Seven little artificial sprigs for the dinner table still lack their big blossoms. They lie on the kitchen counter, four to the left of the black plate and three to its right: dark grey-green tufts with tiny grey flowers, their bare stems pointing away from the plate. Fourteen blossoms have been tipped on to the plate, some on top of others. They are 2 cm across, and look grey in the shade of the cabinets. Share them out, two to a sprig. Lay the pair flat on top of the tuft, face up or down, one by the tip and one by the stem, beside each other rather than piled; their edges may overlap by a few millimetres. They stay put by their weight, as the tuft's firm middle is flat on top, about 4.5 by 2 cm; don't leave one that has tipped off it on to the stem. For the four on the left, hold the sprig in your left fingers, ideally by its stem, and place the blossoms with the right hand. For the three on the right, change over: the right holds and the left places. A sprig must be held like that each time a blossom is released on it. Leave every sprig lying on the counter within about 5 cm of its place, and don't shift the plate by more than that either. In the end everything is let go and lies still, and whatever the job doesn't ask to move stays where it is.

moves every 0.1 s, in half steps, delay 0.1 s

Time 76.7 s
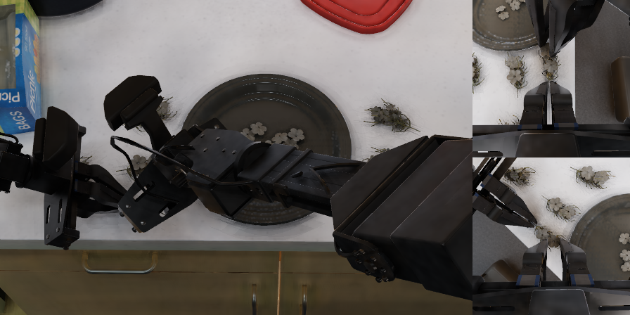C561 R471704352470590531570499572018 L461711351574567504505501400003

hold
R498498501
hold
hold
R499498503501502502514
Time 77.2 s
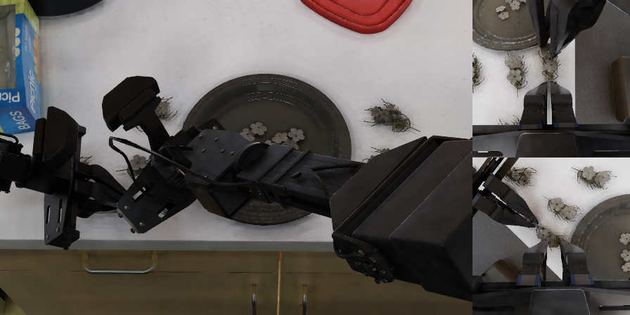C561 R471704352470590531570499572018 L461711351574567504505501400003

R499498503499502503511
R501498502500502500506
hold
hold
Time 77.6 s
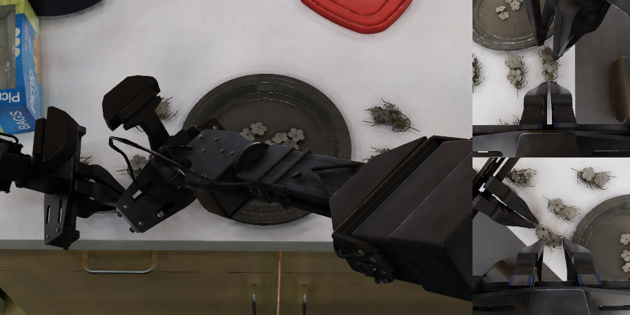C561 R471704352470590531570499571029 L461711351574567504505501400003

hold
R492476506503500505500
R485454515506500508500
R504456525505494502500 L498502501500500500518
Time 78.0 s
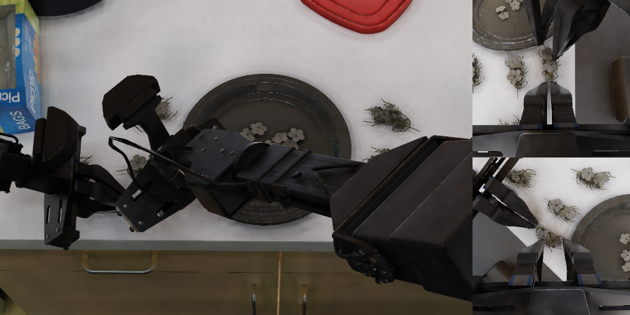C561 R470702353468589532570499571029 L461711351574567504505501400003

R528474528501486493500 L498500501503500501518
R547494530498476488500 L496478502502500499513
R554498535495472487500 L495456498
R554500535494468489500 L474442507503492501500
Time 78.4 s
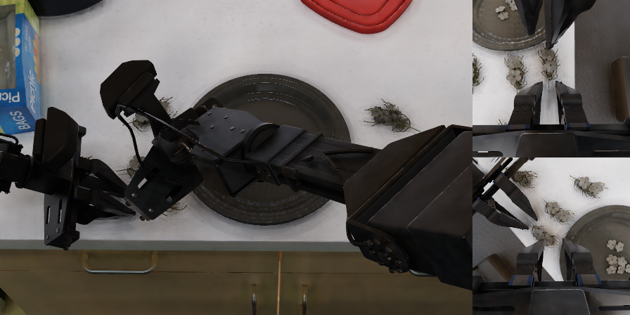C561 R475699356469591527558495581029 L461709350575567503504500400019

R552506529493466490500 L450440517505484502500
R547514525492468493500 L427456525505474502500
R544522520491472496500 L413470528505470502500
R539524514490478498500 L419478527503472501500
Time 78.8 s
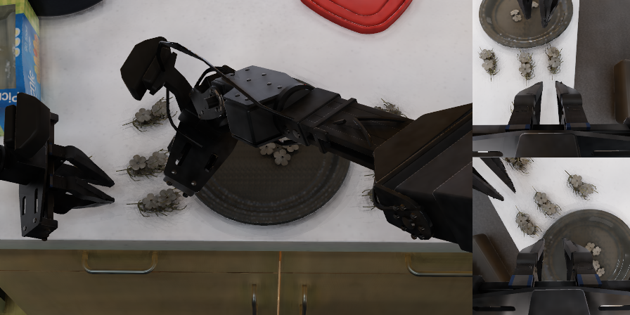C561 R482698361468593518538495592029 L452703353573567513515502401019

R537526510491476500500 L421490526503472501500
R540526511491474500500 L417498527503472501500
R537524510492476502500 L423504525503474501500
R540526513491474505500 L437524517500478500500
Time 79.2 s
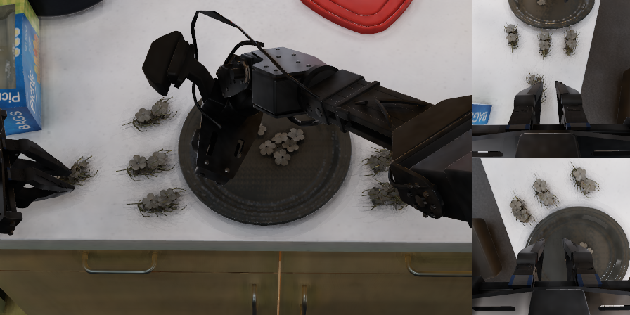C561 R487700364465593509522498598029 L439702357570567524531503405019

R544528515493468508500 L451542514497484499500
R550530517493466513500 L471548509497490499500
R552530518494468514500 L481546508498494501500
R550528517496468518500 L490530503
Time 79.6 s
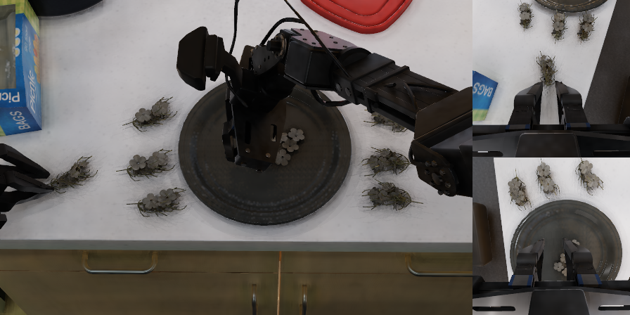C561 R494702367458591500500500600029 L434709358569567528537501407019

R543528514497468520500 L490514503
R530526505496480513500 L491504505
R526526502497490511500 L493502504
R521526501497492508500 L493502504
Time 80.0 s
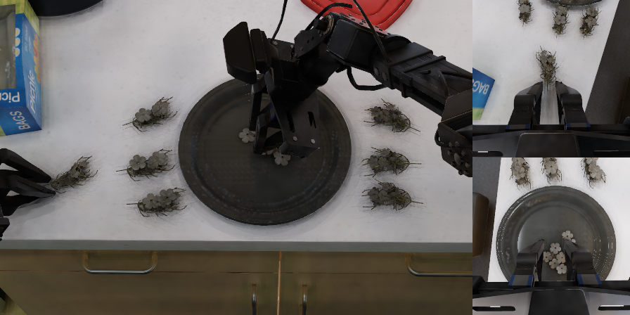C561 R499704370450587493485499599029 L434710358569567528537501407019

R522526502497492508500 L493502504
R521524501495494507500 L495502503
R521528501496498505500 L495502503
R512530498 L496500500
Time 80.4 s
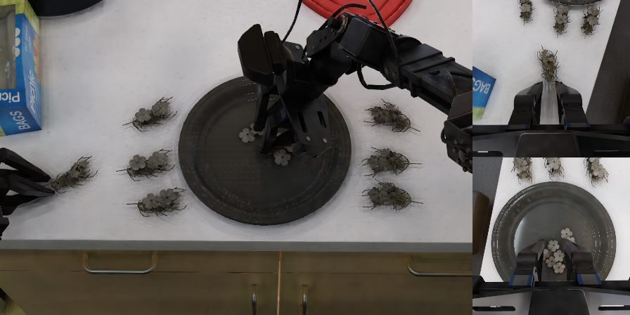C561 R501706371447585491480498598029 L433711359568567528537501407019

R508532494
R507532492
R505526493
R505520493
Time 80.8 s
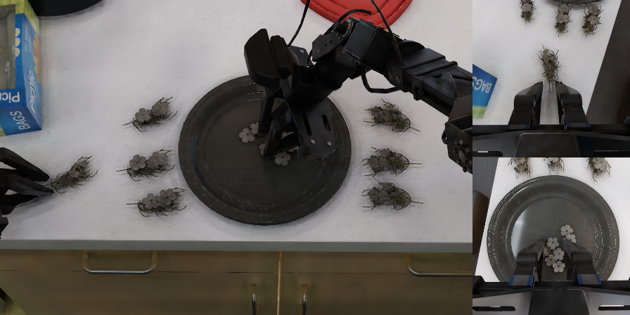C561 R502709371447584491480498598029 L433711359568567529537501407019

R506516495
R504514495
R506514495
R506516490
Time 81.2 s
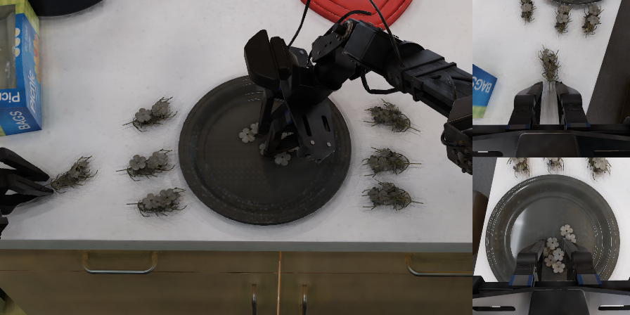C561 R502710371447584491480498598029 L433711359568567529537501407019

R506510495
R504508495
R504506495
R502502499
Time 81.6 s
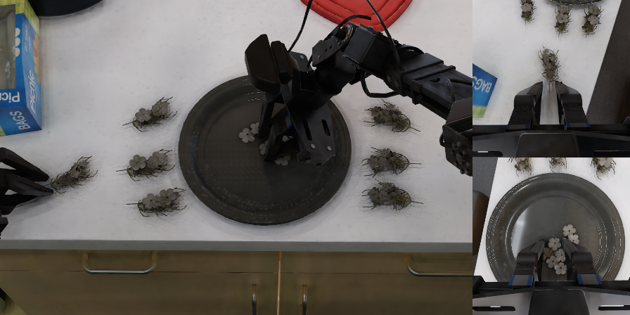C561 R502711371447584490480499598029 L433711359568567529538501407019

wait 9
R500504500
R500506500
R503506501
R500504500
R502506499499500498483 L501500502500500500481
R502508499499500498483 L500500500500500500481
R500504500500500500491 L502500499499500498492
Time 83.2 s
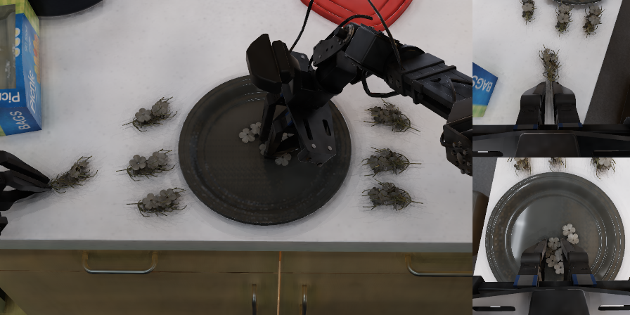C561 R502711371447584490480499598018 L432711359568567529538501408003

R501504497500500500494
R501506497499500498494
R501506497499500498494
R496478509504500500504
R491452523509500504500
R491448525511500503500
R467432519510506502500
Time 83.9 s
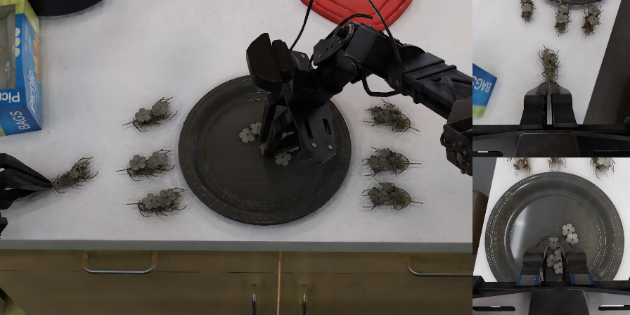C561 R502710372447584491480498598018 L433711359569567529538501407003

R444422509511512499500
R445430504509510500500
R428444492509512500500
R419452493506522499500
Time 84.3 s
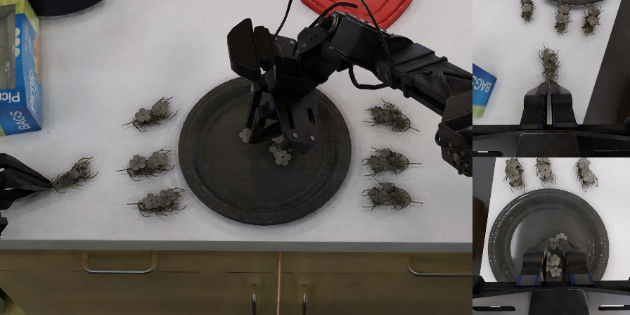C561 R495704372448585497488496599018 L433711359569567529538501407003

R422456493508524498500
R414456491510524502500
R409456491509526504500
R419460493509524504500
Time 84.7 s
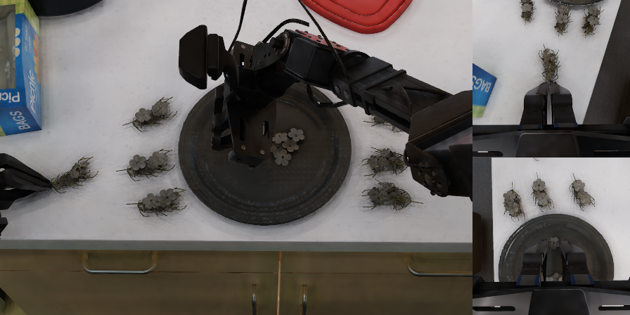C561 R483702369450586507505495600018 L433711359569567529538501407003

R414460491508524507500
R411462490509526509500
R418464493509522509500
R412462492509522513500
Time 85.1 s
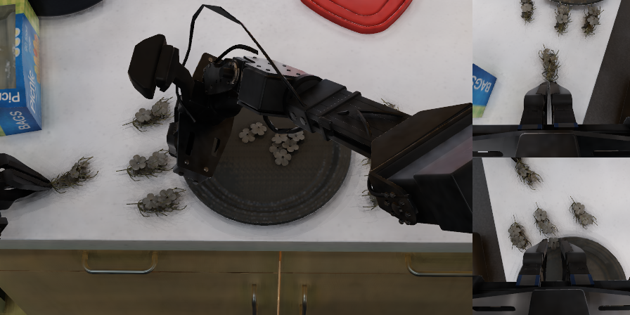C561 R471702366450585517521493598018 L433711359569567529538501407003

R409464494511526517500
R419470497510524515500
R415476493509522518500
R412482492507522521500
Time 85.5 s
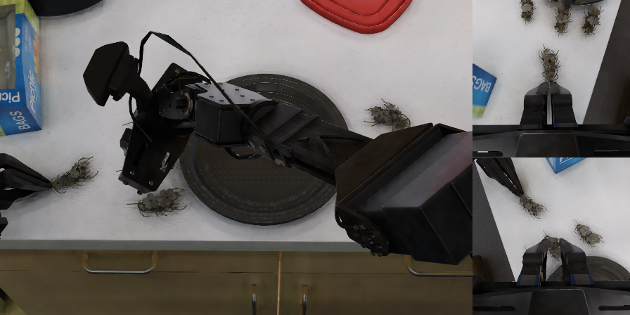C561 R458699365447581527537492593018 L433711359569567529538501407003

R422480493508518519500
R421480492507518521500
R419482493506520524500
R427482493505518522500
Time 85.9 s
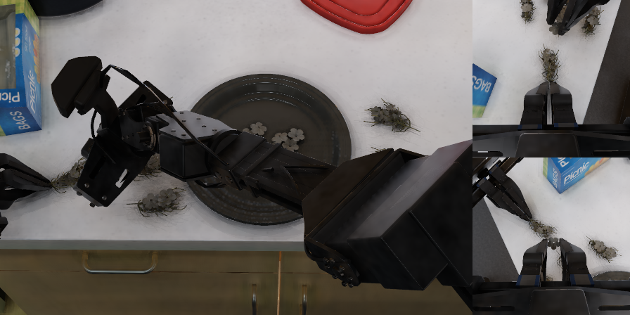C561 R446700363443574536550497587018 L433711359569567529538501407003

R436488490507510517500
R445492495507504514500
R453494496506502512500
R461492498506502511500
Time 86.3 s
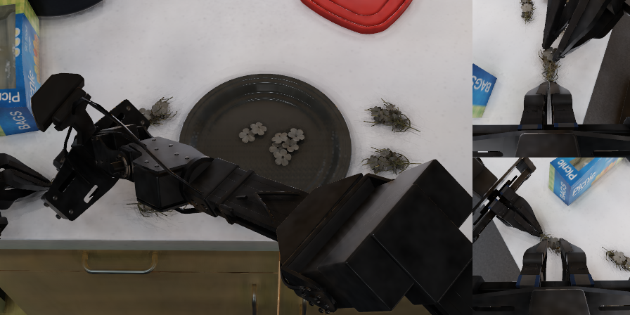C561 R439702361440570540554499584018 L433711359569567529538501407003

R470488500504502507500
R480490497
R485490497
R487494496
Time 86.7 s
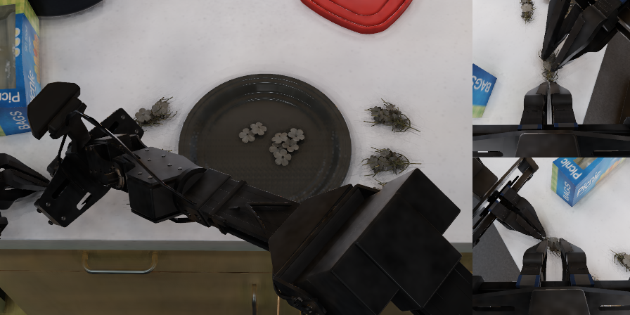C561 R437704361440569540556500583018 L433711359569567529538501407003

R488498495503498501500
R490496494
R488490495
R489488497
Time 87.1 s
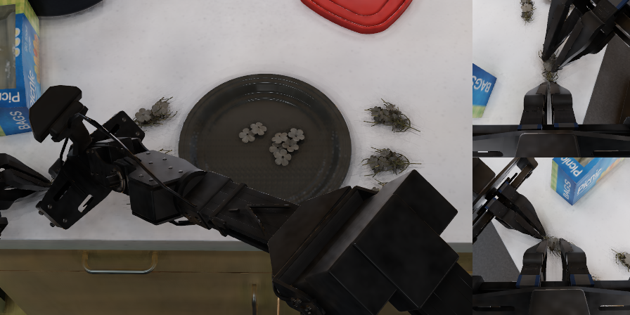C561 R437705361440569541556500583018 L433711359569567529538501407003

R488490495
R488490495
R488490495
R488492495
R489490497
R493490499
R496492500
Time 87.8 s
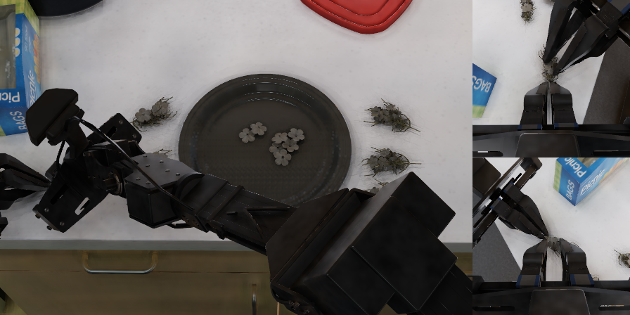C561 R436705360439569540555499584018 L433711359569567529538501407003

R499494507
R501492506
R500494504
R502498504
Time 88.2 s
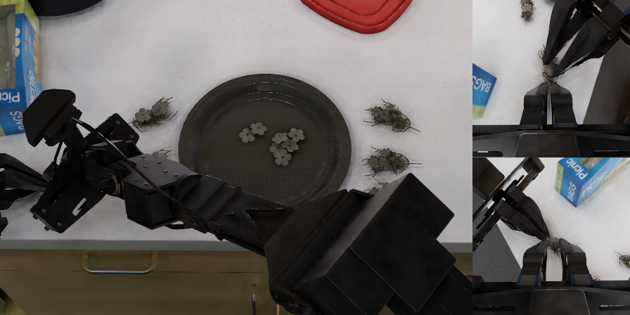C561 R436705360439568541555499584018 L433711359569567529538501407003

R502496504
R502496504
R502496504
R502498504
R499496503
R498496501
R499496503
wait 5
R504496503
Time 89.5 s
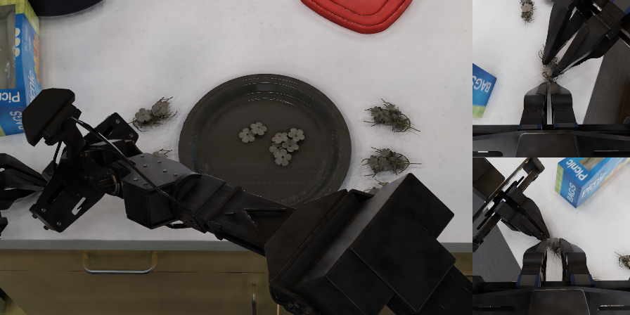C561 R436704360439568541555499584018 L433711359569567529538501407003

R505494502
R504496503
R506500503
R505500502
hold
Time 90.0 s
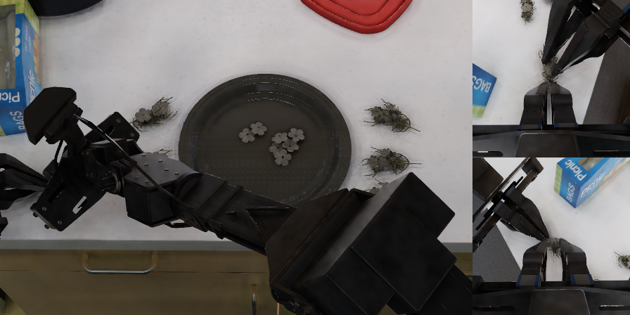C561 R436704360439568540555500584018 L433711359569567529538501407003

R504502498
hold
hold
hold
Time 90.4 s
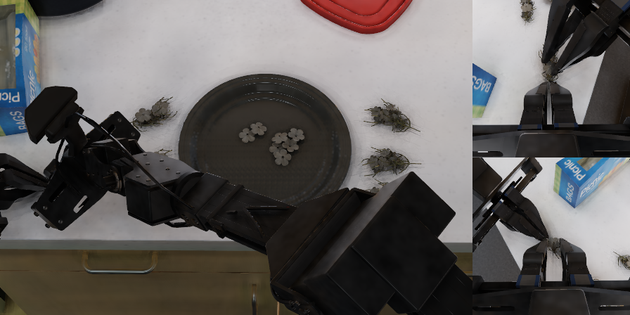C561 R436705360439568540555500584018 L433711359569567529538501407003

hold
R497494499
R501496502
R498496501
R498496501
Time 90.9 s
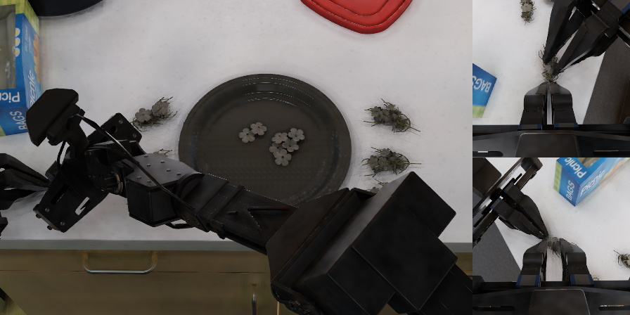C561 R436705360439568540555499584018 L433711359569567529538501407003

hold
hold
R499496503
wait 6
R499500498500500500514
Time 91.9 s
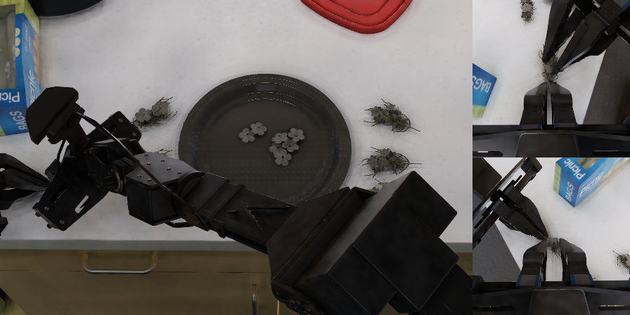C561 R436704360439568541555499584018 L433711359569567529538501407003

R499500498500500500511
R499500498500500500506
hold
hold
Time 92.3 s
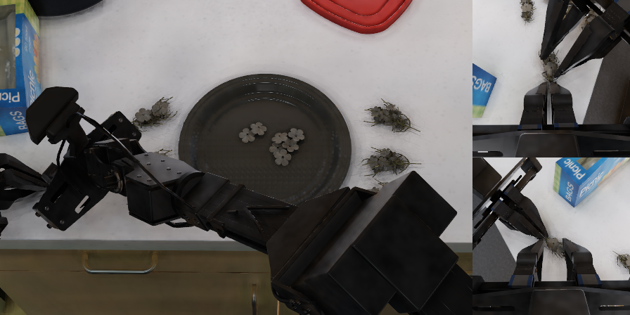C561 R436704360439568541555499584029 L433711359569567529538501407003

hold
R494478505502500504500
R488456511503500505500
R517454516503500501500
R547464516497502495500
R576486519494502489500
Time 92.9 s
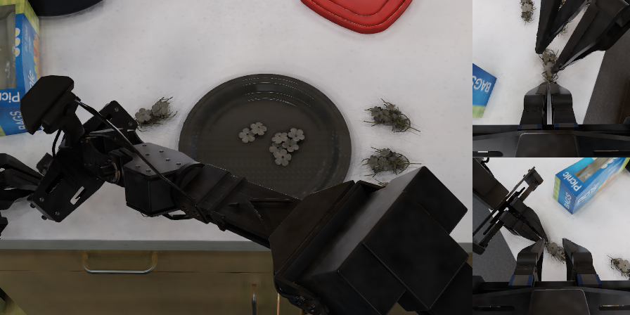C561 R438698362438567541554498584029 L433711359569567529538501407003

R587502520494500485500
R581506516493500486500
R578508511494498488500
R580510510495496487500
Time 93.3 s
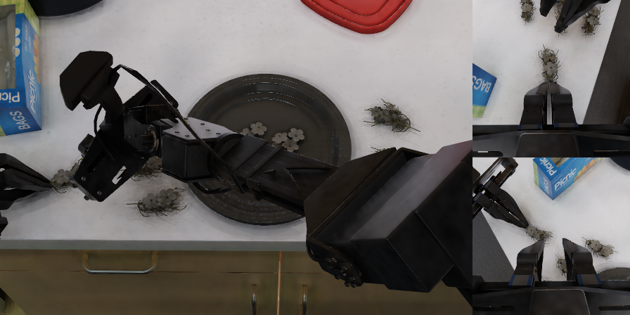C561 R453697366444573539554496584029 L433711359569567529538501407003

R575510510494498489500
R578512511493498490500
R581514512493498490500
R577514509494498492500
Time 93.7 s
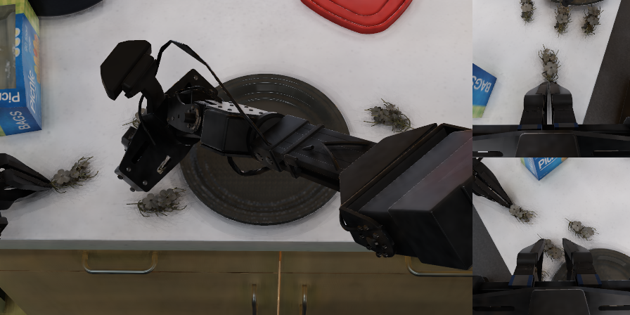C561 R466699368448578536552495585029 L433711359569567529538501407003

R581518507494498492500
R580520506492498493500
R578520507492500493500
R579520508491500496500
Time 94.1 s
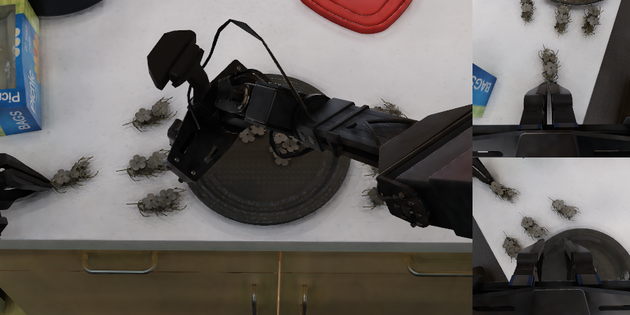C561 R479700371451581534551495586029 L433711359569567529538501407003

R579520508493500495500
R575520506494500497500
R571520506494500497500
R560520502493500499500
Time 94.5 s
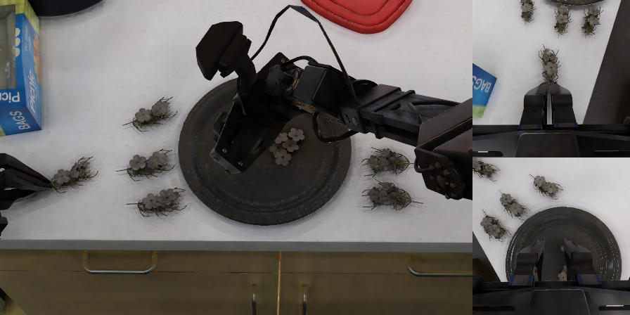C561 R493702373453583532550495586029 L433711359569567529538501407003

R553520502493500499500
R545518499
R535518498
R525516496
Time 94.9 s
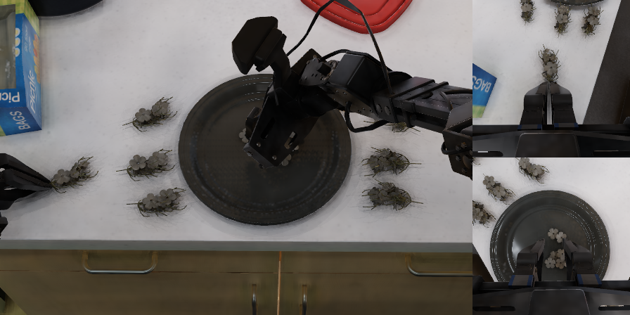C561 R501704375454583531551496586029 L433711359569567529538501407003

R522516495496502500500
R520518494495502498500
R516518492493502499500
R516520492493502499500
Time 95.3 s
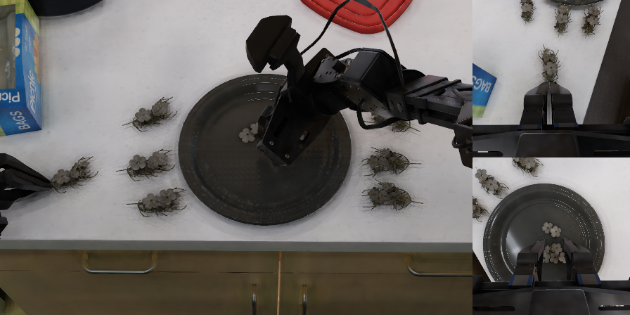C561 R504705376454583531551496586029 L433711359569567529538501407003

R519522492493502499500
R516522492
R511520492
R506518490
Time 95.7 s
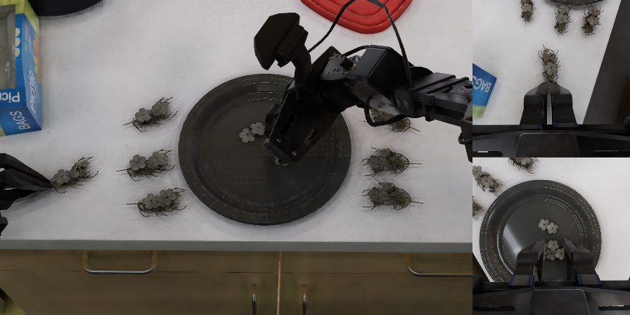C561 R506705377455584531552497585029 L433711359569567529538501407003

R502520487
R502520487
R504522487
R503518489
R502518490
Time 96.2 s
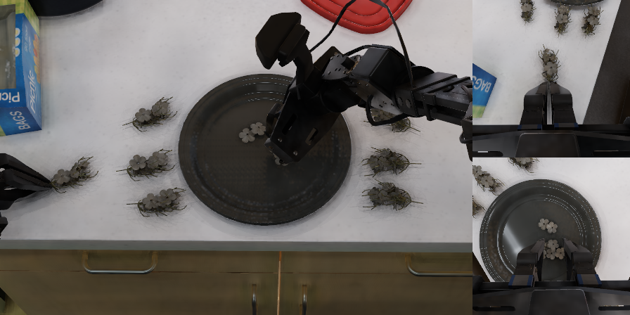C561 R506705376454584530552498585029 L433711359569567529538501407003

R503516492
R503510496
R503506496
hold
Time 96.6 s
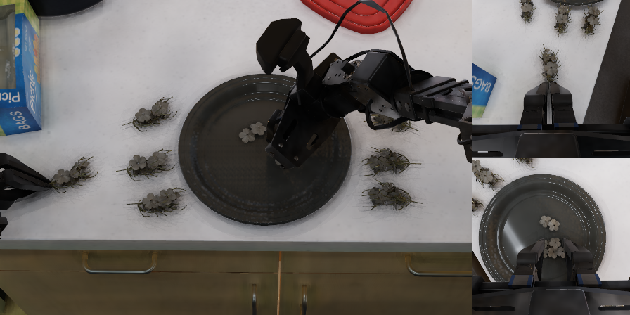C561 R506707375455584529552499585029 L433711359569567529538501407003

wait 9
R503506501500498500500
R505512502502496499500
R506512503
R502512504
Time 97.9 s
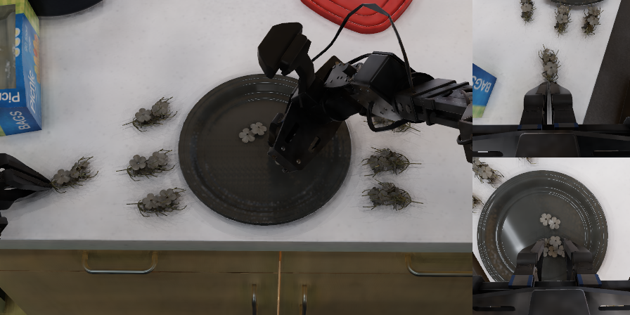C561 R507709375454585528551499586029 L433711359569567529538501407003

R501514506
R497514504
R498510505
R500508504
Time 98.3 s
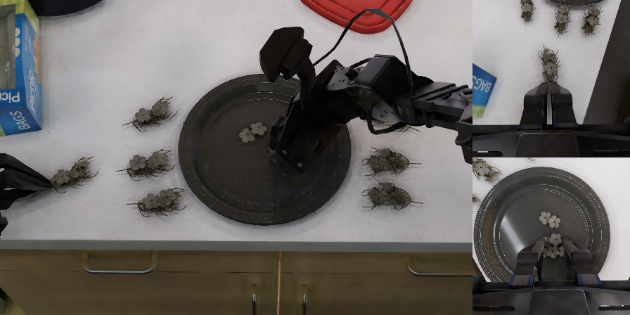C561 R507710375454584528551499586029 L433711359569567529538501407003

R499508503
R501510502
R501508502
R501508502
R503510501
R503508501
R501506502
R502510499
R497488511503498501500
R492466520508498503500
R493466522508498503500
R494468519506500503500
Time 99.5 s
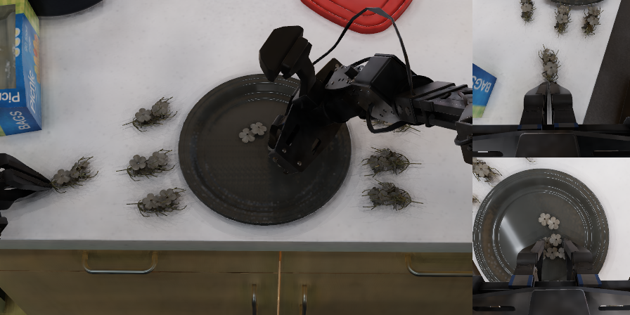C561 R506710375454584528550499586029 L433711359569567529538501407003

R497474515503506501500
R500480513502512499500
R499484512500516500500
R496484509502510499500
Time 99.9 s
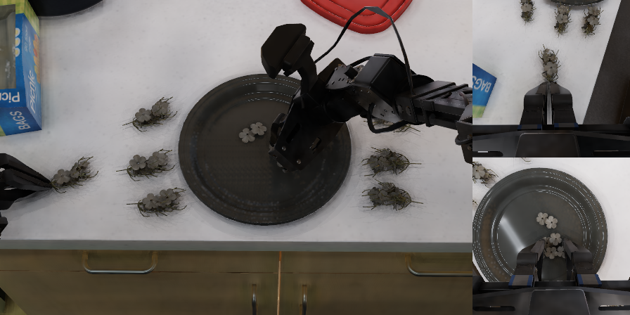C561 R508710376456585530556500583029 L433711359569567529538501407003

R494484505
R491482505
R490482503
R491482505
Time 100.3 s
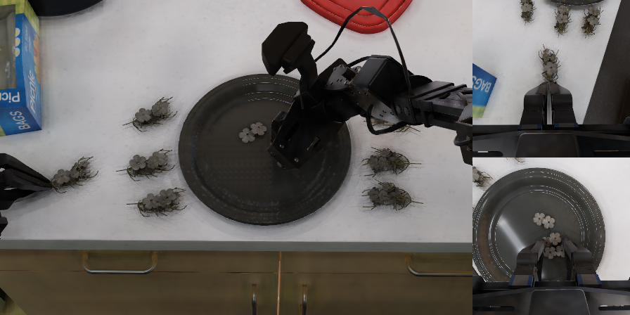C561 R508710376457585531558500582029 L433711359569567529538501407003

R493482504
R491482505
R493488504
R496492505
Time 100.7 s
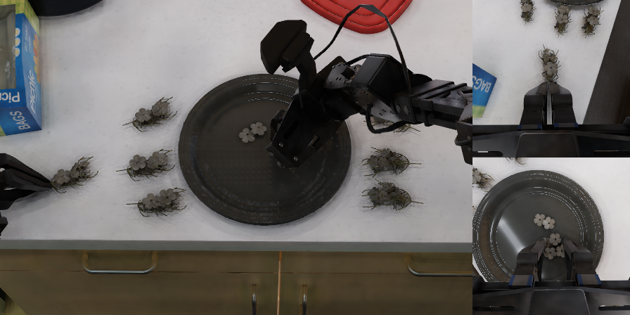C561 R507708376457585531557499582029 L433711359569567529538501407003

R498496501
hold
R499496503
hold
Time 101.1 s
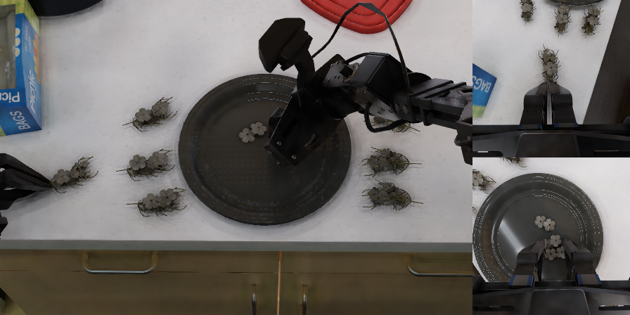C561 R507708377457585532557499582029 L433711359569567529538501407003

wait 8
R502506504
R503510505
R503516505
R504524503
R504532500
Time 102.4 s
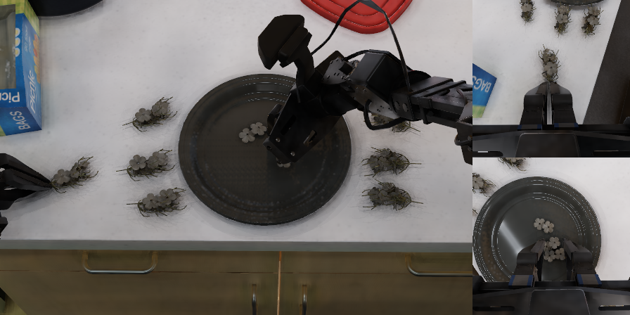C561 R506707378456584533557498582029 L433711359569567529538501407003

R509534495
R508528494
R507524496
R506524495
